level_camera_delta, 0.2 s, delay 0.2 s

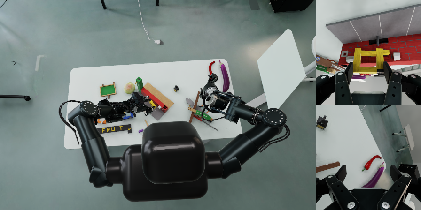R 278 990 470, 4 70 71, 42 -66 63, 87. L -55 1116 378, 60 71 38, -56 3 83, 59. Camera 1214, -1 95 31, 100 1 0

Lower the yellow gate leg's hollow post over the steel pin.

R500500500500500500500 L506508503501501501460
